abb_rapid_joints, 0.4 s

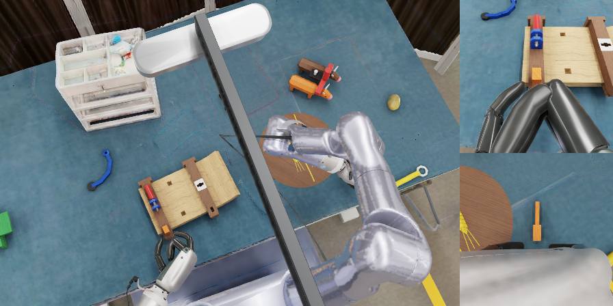R joints 60 -101 30 -58 69 109 -4, 256 -394 38, 43 -25 -87, -51 -86 0, 33, tips -14 96 115, -32 119 142, -31 74 86, -43 74 67, -58 71 57. L joints -23 -109 26 -72 105 87 113, 242 117 81, 79 6 -61, 10 -100 2, 26, tips 20 96 116, 44 114 141, 34 77 77, 47 83 63, 62 81 51. Camera -24 59 1262, 33 -12 -94, -35 -94 0
T_ROB_R: MoveAbsJ [60.2,-101.1,30.2,-57.9,69.3,108.8,-4.1], vmax, fine, tool0;
T_ROB_R: g_MoveTo 33.0;
T_ROB_R: Set_thumb [-14.1,95.9,115.4];
T_ROB_R: Set_index [-31.8,119.1,142.2];
T_ROB_R: Set_middle [-31.2,74.1,86.2];
T_ROB_R: Set_ring [-42.6,74.2,67.1];
T_ROB_R: Set_little [-58.4,71.2,57.1];
T_ROB_L: MoveAbsJ [-23.2,-108.8,25.5,-72.4,105.3,86.7,112.9], vmax, fine, tool0;
T_ROB_L: g_MoveTo 25.7;
T_ROB_L: Set_thumb [19.9,95.9,116.3];
T_ROB_L: Set_index [44.0,113.9,140.8];
T_ROB_L: Set_middle [33.7,76.9,77.0];
T_ROB_L: Set_ring [46.7,83.5,62.6];
T_ROB_L: Set_little [61.6,80.7,51.3];

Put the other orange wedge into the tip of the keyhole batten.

T_ROB_R: MoveAbsJ [61.0,-104.3,28.8,-49.5,68.1,105.3,-8.2], vmax, fine, tool0;
T_ROB_R: g_MoveTo 36.3;
T_ROB_R: Set_thumb [-14.4,95.5,116.2];
T_ROB_R: Set_index [-31.8,119.2,142.2];
T_ROB_R: Set_middle [-31.2,74.1,86.0];
T_ROB_L: g_MoveTo 30.7;
T_ROB_L: Set_thumb [19.7,96.2,115.8];
T_ROB_L: Set_index [43.9,113.2,140.6];
